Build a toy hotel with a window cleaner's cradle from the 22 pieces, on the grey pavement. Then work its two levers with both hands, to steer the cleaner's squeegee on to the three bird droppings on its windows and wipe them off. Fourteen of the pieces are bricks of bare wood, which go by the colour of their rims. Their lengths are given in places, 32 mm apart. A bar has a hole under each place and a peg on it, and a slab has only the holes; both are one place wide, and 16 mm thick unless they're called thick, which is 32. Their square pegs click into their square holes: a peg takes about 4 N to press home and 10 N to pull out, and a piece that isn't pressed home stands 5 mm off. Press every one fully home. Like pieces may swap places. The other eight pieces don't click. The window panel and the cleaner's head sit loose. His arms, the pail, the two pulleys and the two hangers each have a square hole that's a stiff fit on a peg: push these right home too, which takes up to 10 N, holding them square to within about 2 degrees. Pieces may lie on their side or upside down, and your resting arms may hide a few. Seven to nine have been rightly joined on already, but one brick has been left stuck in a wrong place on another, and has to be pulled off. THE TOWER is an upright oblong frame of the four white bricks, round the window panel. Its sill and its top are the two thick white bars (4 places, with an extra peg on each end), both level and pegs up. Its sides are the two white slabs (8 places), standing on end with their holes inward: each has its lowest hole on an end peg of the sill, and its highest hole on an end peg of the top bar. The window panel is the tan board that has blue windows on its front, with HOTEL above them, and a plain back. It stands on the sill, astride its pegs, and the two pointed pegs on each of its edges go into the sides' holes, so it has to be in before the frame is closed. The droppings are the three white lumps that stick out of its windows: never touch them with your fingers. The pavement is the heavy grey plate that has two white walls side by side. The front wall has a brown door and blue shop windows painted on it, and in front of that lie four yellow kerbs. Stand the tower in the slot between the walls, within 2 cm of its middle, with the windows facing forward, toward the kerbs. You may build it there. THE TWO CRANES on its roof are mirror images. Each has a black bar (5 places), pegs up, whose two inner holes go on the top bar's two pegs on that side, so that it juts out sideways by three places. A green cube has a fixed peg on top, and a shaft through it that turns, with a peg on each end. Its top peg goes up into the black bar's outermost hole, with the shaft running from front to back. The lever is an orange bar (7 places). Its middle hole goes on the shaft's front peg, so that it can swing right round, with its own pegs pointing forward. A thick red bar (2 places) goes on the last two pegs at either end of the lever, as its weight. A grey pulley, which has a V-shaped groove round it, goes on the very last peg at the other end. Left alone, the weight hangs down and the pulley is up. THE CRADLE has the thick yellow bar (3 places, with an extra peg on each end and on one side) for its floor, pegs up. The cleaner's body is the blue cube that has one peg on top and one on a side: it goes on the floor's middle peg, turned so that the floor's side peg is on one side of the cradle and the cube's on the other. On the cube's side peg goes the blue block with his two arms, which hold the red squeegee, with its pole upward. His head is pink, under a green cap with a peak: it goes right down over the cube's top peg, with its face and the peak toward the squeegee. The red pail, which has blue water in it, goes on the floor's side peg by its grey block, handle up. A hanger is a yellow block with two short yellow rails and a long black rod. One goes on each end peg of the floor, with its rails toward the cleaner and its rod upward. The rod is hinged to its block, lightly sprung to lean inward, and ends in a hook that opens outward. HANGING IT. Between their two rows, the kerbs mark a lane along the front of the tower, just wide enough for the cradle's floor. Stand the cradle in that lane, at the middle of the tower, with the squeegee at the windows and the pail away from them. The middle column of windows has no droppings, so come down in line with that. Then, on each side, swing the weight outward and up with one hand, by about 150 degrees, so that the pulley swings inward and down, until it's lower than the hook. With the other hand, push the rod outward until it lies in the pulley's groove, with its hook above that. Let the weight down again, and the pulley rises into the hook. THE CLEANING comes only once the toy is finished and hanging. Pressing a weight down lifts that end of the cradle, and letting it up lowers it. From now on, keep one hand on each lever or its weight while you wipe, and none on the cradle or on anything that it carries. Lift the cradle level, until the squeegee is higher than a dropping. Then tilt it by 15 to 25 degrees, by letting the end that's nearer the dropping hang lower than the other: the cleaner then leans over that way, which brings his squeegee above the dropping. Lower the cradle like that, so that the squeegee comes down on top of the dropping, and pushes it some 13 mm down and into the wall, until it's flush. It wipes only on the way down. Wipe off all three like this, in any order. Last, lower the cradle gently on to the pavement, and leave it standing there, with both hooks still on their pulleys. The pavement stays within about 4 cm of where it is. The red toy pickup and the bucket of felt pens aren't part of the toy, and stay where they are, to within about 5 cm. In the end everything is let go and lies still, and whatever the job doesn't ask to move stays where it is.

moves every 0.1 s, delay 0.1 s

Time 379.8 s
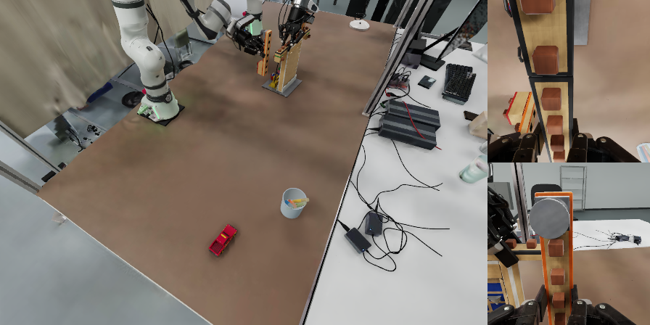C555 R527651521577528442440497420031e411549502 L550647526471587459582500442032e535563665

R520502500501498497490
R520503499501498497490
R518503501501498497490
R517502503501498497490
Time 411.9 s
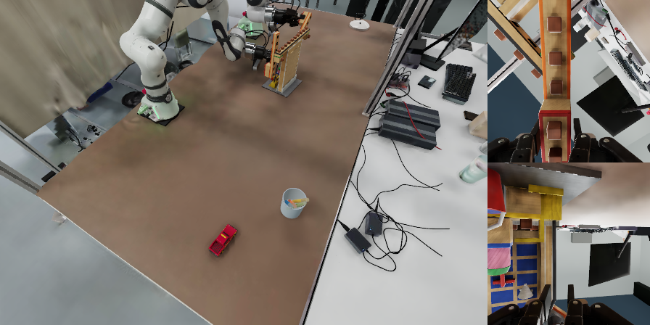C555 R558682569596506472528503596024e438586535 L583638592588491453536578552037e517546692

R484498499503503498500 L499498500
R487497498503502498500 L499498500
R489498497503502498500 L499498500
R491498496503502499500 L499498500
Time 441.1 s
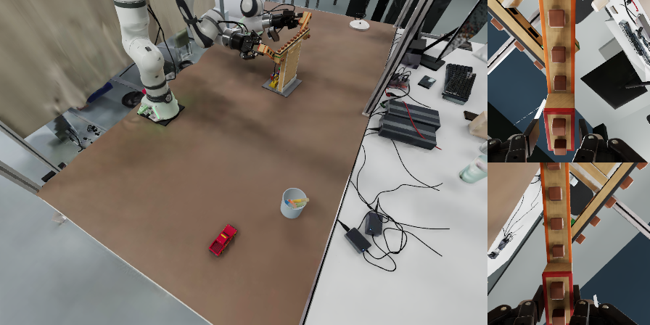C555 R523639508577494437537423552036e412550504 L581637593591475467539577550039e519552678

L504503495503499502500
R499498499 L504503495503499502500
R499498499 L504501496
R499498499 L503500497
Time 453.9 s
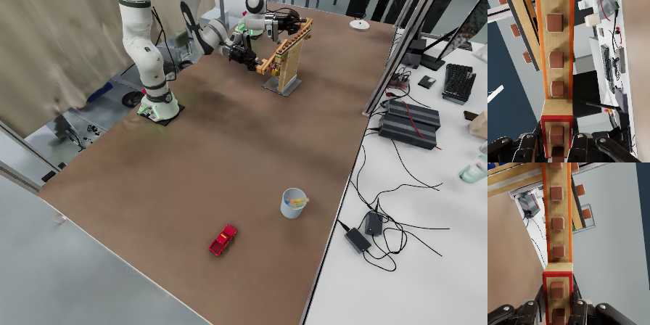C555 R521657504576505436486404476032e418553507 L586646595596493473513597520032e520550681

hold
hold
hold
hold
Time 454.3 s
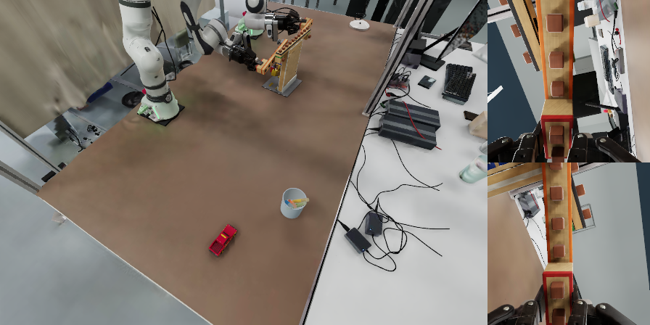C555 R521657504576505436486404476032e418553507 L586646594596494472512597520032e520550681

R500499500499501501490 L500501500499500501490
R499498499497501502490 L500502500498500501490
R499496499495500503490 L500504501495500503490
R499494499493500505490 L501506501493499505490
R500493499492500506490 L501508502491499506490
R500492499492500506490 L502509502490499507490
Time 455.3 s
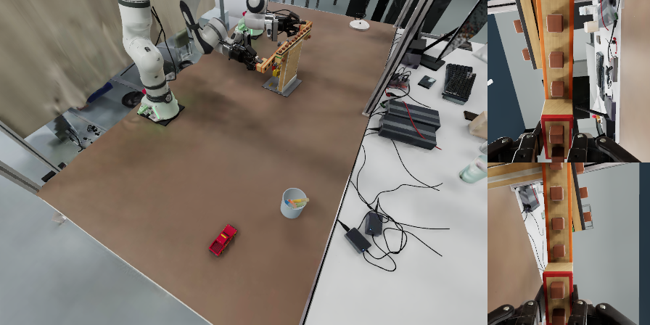C555 R521655504576503435493401486032e418552506 L586649594596498471504600507032e520550681

R500495500494499504490 L501510502488498510490
R500495501495499504490 L501509502489498509490
R500495501495499504490 L501507502491498507490
R500495501495499504490 L500506502493497506490
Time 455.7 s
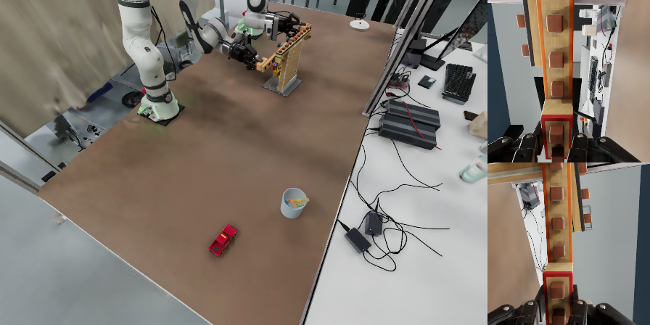C555 R521654503575503434496401491032e417552506 L586652594596503471496600496032e520550682

R500495501495499504490 L500506502493497506490
R500494501494499505490 L500507501492497506490
R500494500493499505490 L500508501491497507490
R500493500493499505490 L500508501490497508490
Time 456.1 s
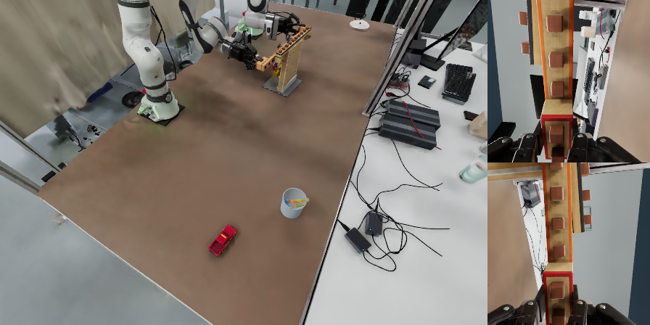C555 R521653503575503434498400494032e417552506 L586653594596505471492599492032e520550682

R500494501494499505490 L500509500490497508490
R500494501494499505490 L500509500490497508490
R500494501494499504490 L500509500489497509490
R500495501495499504490 L500510499489497509490
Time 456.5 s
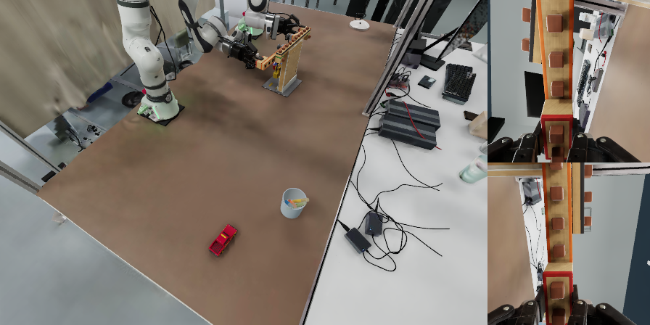C555 R521651503575502434502400499032e416551505 L586655594595508471487598484032e520550682

R500495501495499504490 L499510499488497510490
R500495501496499503490 L499510499488497510490
R500496501496499503490 L499509499489497509490
R500497500497499503490 L499508499491497508490
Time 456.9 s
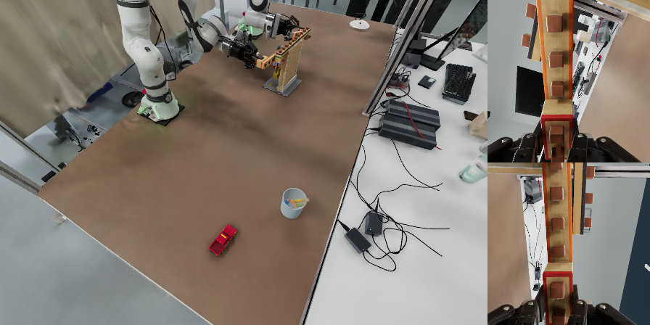C555 R521651503575502434504400502032e416551505 L585657594594513470479594474032e521550683

R500497500497499502490 L500505499493497505490
R500498500498499502490 L501504500495497504490
R500498500 L501503500497497503490
L501502500497497502490
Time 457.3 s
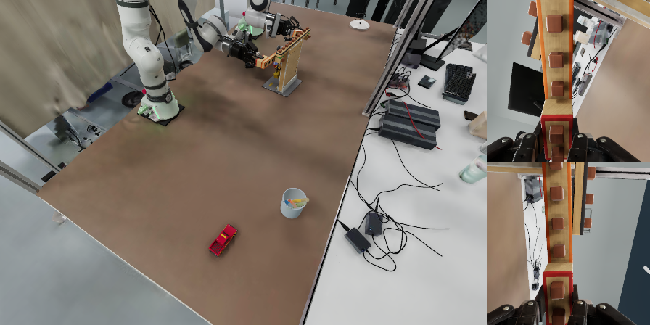C555 R521650503575502434506400504032e415551505 L585658593594515469475592469032e521549683

L501502500498497502490
L502501500498497502490
L502501500499498501490
L503501500
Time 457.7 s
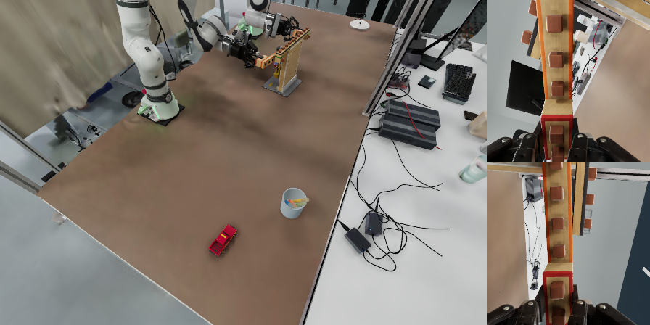C555 R521650504576502435507400505032e415551505 L584659593594516470474591468032e521549683

L503500500
L503500500
L503500500
L502500500
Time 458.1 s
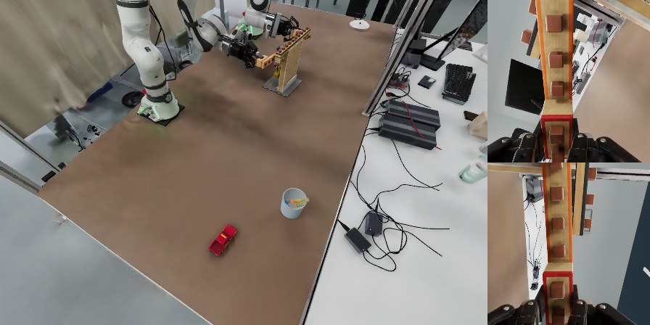C555 R521650503576502435507400505032e415551504 L585659593594516470474591467032e521550683

hold
hold
hold
hold
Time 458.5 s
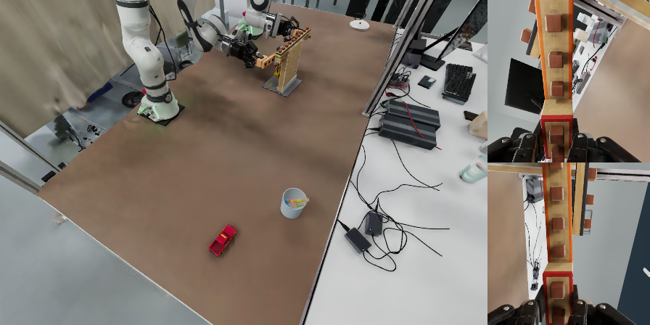C555 R521650503576502435507400505032e415551504 L585659593594516471474591467032e521550682

R501499500499500500490 L501498502501499498490
R501498500497500501490 L501497502503500497490
R501496500495500503490 L501495502505500496490
R501494500493500504490 L501493502508500494490
R500493500492500505490 L501491502510500493490
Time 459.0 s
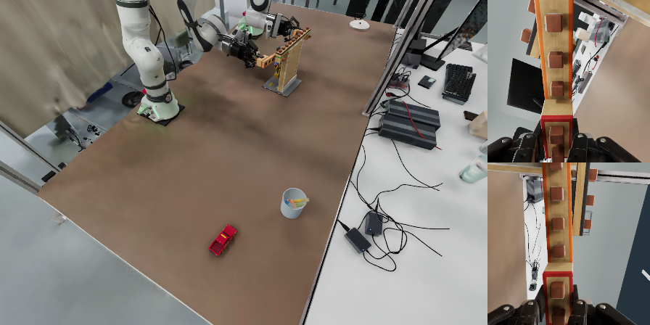C555 R521649504576502435508401507032e415550504 L585659594595515471476592468032e521550682

R500492500492500505490 L501490502511500492490
R500492500491500506490 L500490502511500492490
R500492501491500506490 L500490502511500492490
R501492501491500506490 L500490502511500493490
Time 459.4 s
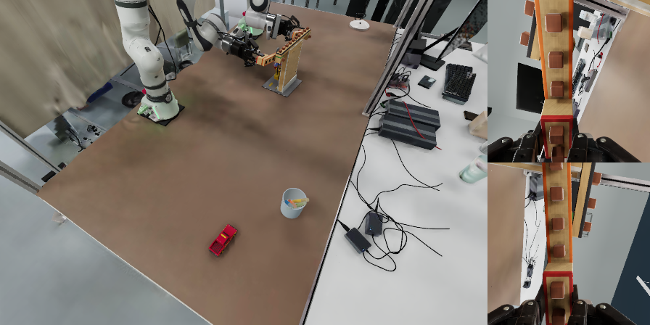C555 R521647504577501436515402516032e414550503 L586657594595511472482596476032e521550682

R501492501491500505490 L500490502511500493490
R501492501491500505490 L500490502511500493490
R501492501490501505490 L499490501511500492490
R501492501490501506490 L499490501511501492490
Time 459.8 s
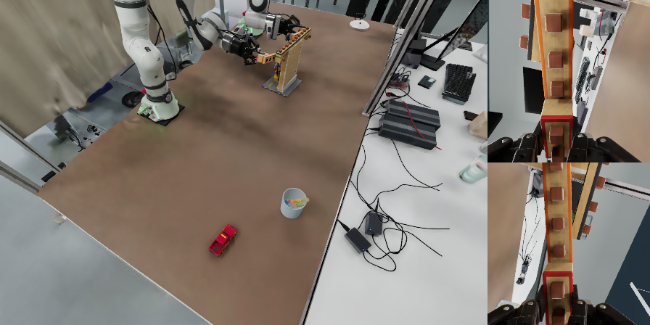C555 R522645504577501436519404522032e413549503 L586655595596508473487598483032e521550681

R501492502490501506490 L499490501511501492490
R501492502490501506490 L499490501511501492490
R501492502490501505490 L499490500511501492490
R501493502491501504490 L499490500510501493490
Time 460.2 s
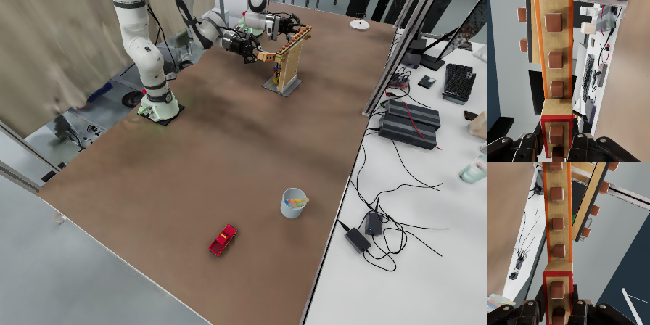C555 R522643505577500437526409532032e412549502 L587653595596505474493599492032e521550681

R501494502492501504490 L499491500509501494490
R501495501494501503490 L499493500507501495490
R500496501496502502490 L499494500506501496490
R500497500497502501490 L499495500505501496490
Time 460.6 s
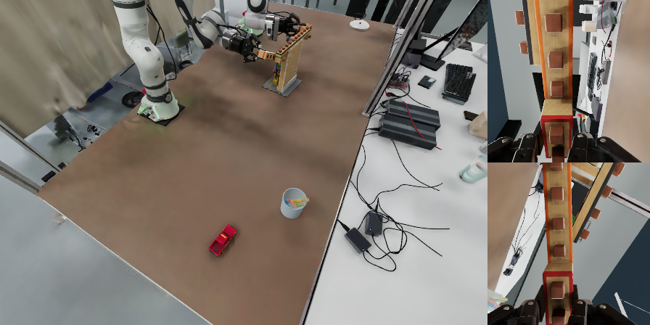C555 R522642506578499437529412537032e411549502 L586652595597503474496600497032e521550681

R500498500498502500490 L499495500505501497490
R500499499500502499490 L499495499505501496490
R499501499502502497490 L499494499506501496490
R498504498505502495490 L499494499506501495490
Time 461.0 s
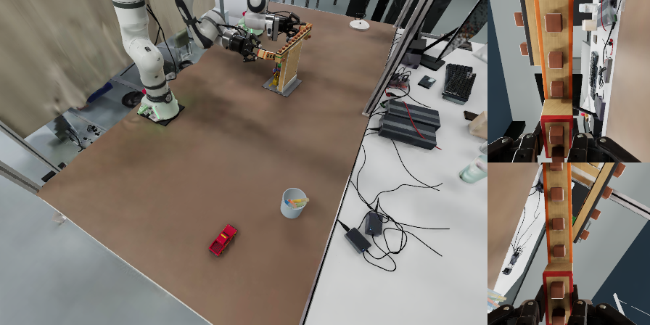C555 R522642506578499437529412537032e411549502 L586651595597502474499600500032e521550681

R498506497508502492490 L500493499507501495490
R497509496512502490490 L500493499507501495490
R497511495514502488490 L500494498507502495490
R497512495515503488490 L500494498506502495490
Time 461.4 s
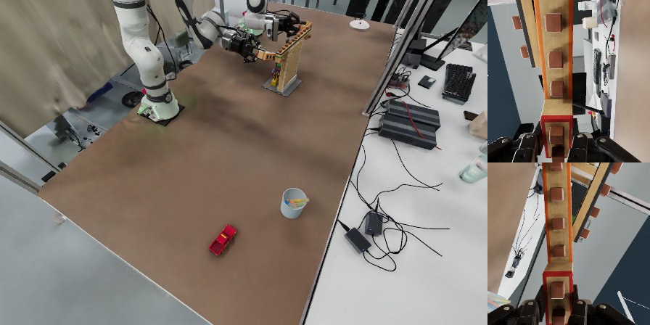C555 R522643505578499437525409532032e412549502 L586649595597499475503600507032e520550681

R497513495516503487490 L500494498505502495490
R498512496515503488490 L500495498504502496490
R498511496514502489490 L500496498504502497490
R499509497511502491490 L500496498503502497490
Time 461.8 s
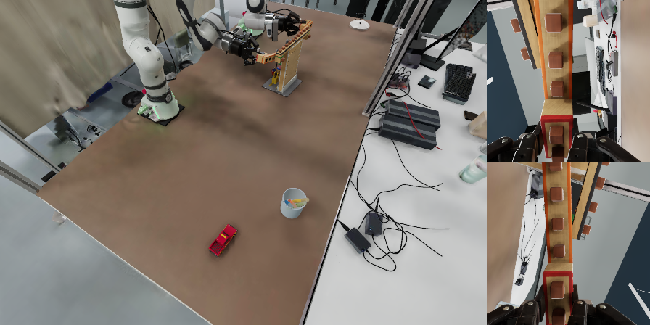C555 R521646504577500437516403519032e413550503 L586648595597497475506599513032e520550681

R499508497510502493490 L500496498504502497490
R499507497509502493490 L500496498504502496490
R499508498510502493490 L500495498505502495490
R499509498510503492490 L500495498505502495490
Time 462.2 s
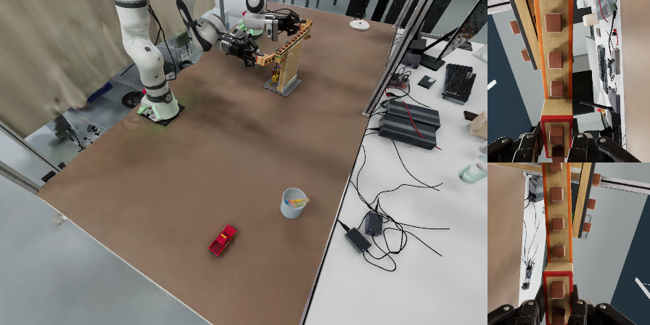C555 R521648504577501437512402514032e414550503 L586647595597496475509598516032e520550681

R500509498511503492490 L500495498506502495490
R500510498512503491490 L500495498505502495490
R500510498512503491490 L500495498505502496490
R500510498512503491490 L500495498505502496490
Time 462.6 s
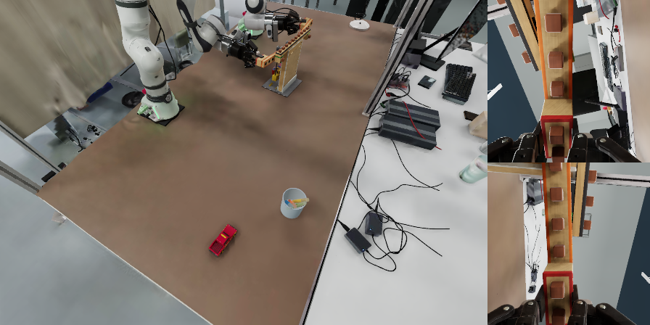C555 R521650504577502437506400505032e414550504 L586646595596493474513597521032e520551680

R501511498512503491490 L500496498505502496490
R501510498512503492490 L500496498504502497490
R501509498511503492490 L501497498503502497490
R501507498508503494490 L501498498502502498490
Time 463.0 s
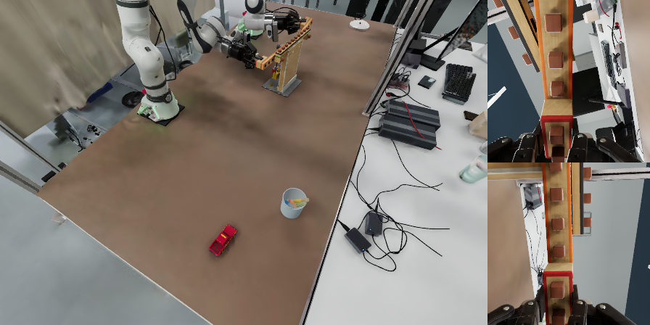C555 R520652504578503437500400496032e415551505 L586645595596492474515596525032e520551680

R502505498506503495490 L501498498501502498490
R502504498505503496490
R502504498504503497490
R502503498504503497490
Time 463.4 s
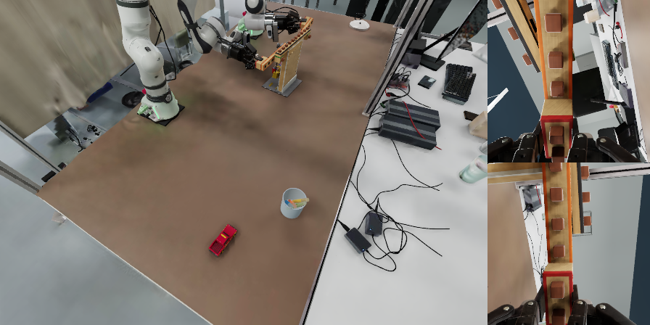C555 R520653504577503437498400494032e416551505 L586644594596491473516595526032e520551680

R502503498503503498490
R501502498502502498490
R501501498
hold
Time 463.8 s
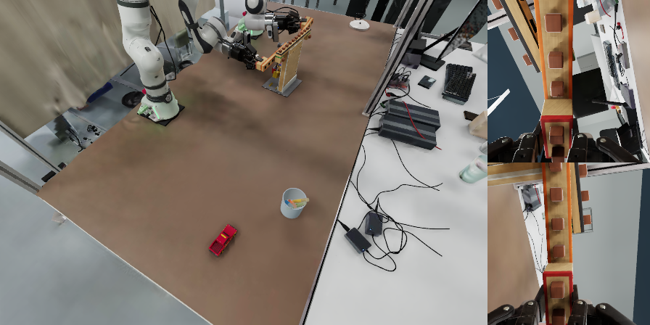C555 R521653504576503436496401490032e416551505 L586644594596490472517595526032e520551680

hold
hold
hold
hold
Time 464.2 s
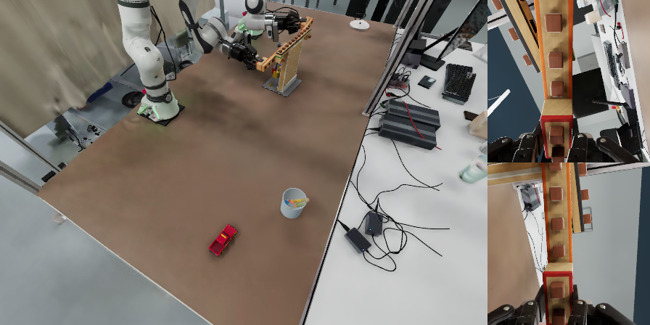C555 R521653504576503435496401490032e417552506 L586644594596490472517595526032e520551680

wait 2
R499498499498500501490 L499499500501501500490
R499497499497500502490 L499498500502501499490
R499496500495500504490 L499496499504501498490
R499494500493500505490 L499495499505500496490
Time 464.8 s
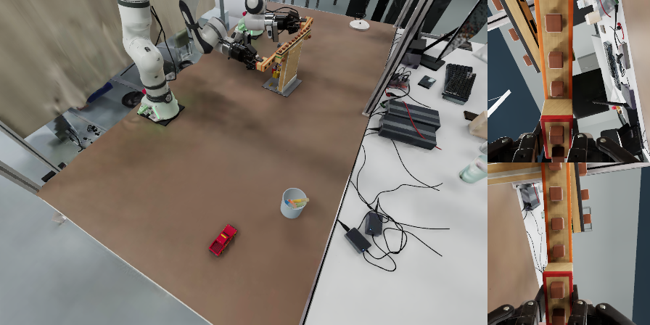C555 R521653504576503435496400492032e417552506 L586644594595490472518595527032e520551680

R499493500492500507490 L498494499507500495490
R500492500492500507490 L498493498508500495490
R500491500492500508490 L498493498508500495490
R500491500492499508490 L498493498508500495490
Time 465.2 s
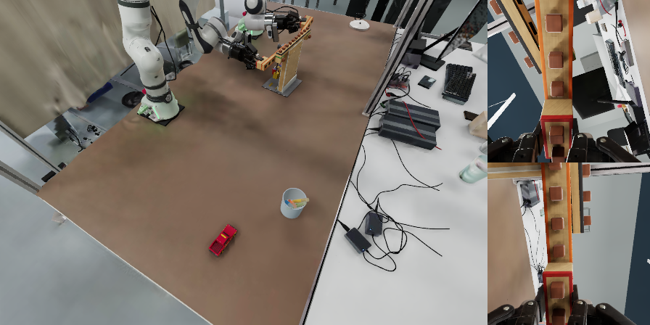C555 R521652503576501435500400499032e417552506 L586643593595488471522592532032e520551680

R500491501492499508490 L498493498508500494490
R500491501492499508490 L498493498508500494490
R500491501492499508490 L498493498508500494490
R500491502492499508490 L498493498508500494490
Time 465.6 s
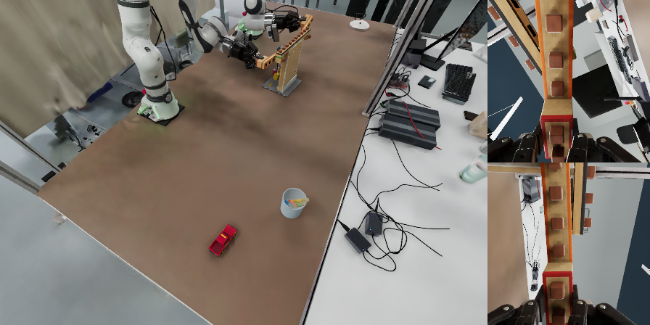C555 R521650503575500434505400506032e416551505 L585641593594485469526589538032e520551680

R500490502492499509490 L498493497509500494490
R500490502492499509490 L498493497509499494490
R500491502493499508490 L498493497508499494490
R500492502494499507490 L498494498507499495490
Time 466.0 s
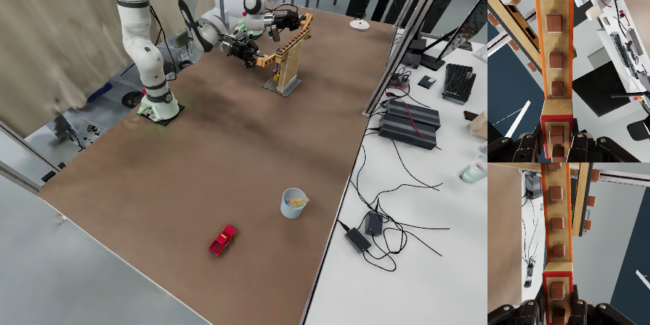C555 R521648503575499434511401513032e416551505 L585640592593483468531584545032e520551680

R500494502495499506490 L499496498505500496490
R500494502495499505490 L499497499504500497490
R500494502495498506490 L499497499503500497490
R500494502495498506490 L499497499503499497490
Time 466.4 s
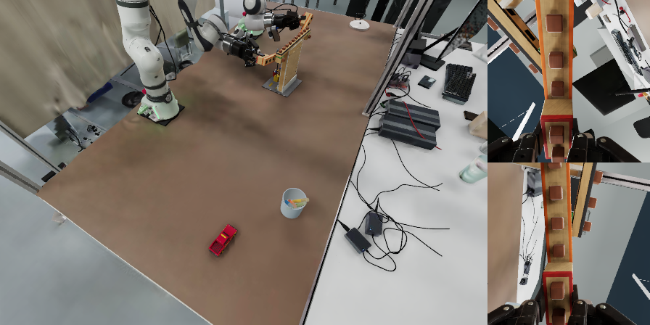C555 R522647503575499434513402517032e415551505 L584639592593482467533582547032e519551680

R500493502494498506490 L499497499504499497490
R500493503494498506490 L500497499503499497490
R499493503494498506490 L500497499503499497490
R499493503494498506490 L499497500503499497490
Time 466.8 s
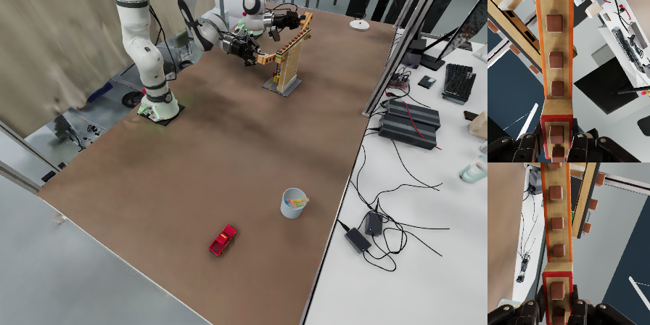C555 R522646504575498434516404521032e415551504 L584638591592481467534580550032e519551680

R499494504494498506490 L499498500502499497490
R499494504495498505490 L499498500502500497490
R499495503496498504490
R499496503497498503490
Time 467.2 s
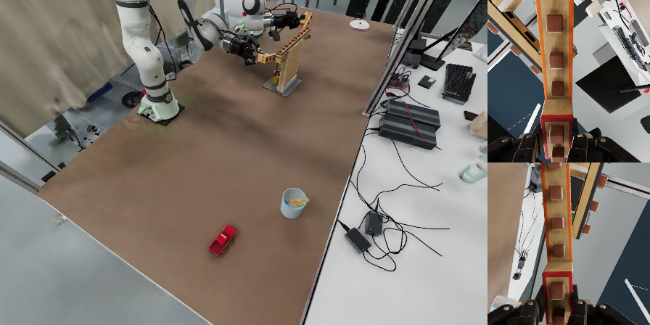C555 R522645504575498434519405525032e415550504 L583638591592480466536578551032e519551680

R499497503498498503490
R499497503498498503490
R499497503498498503490
R499498503
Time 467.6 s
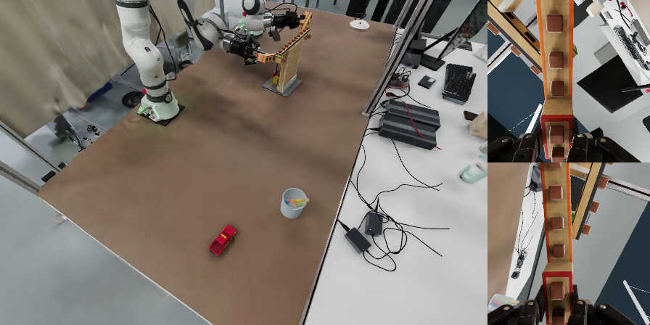C555 R522645504575498434520406527032e414550504 L583638591592479466537578551032e519551680

R499499502
R499500502
hold
hold
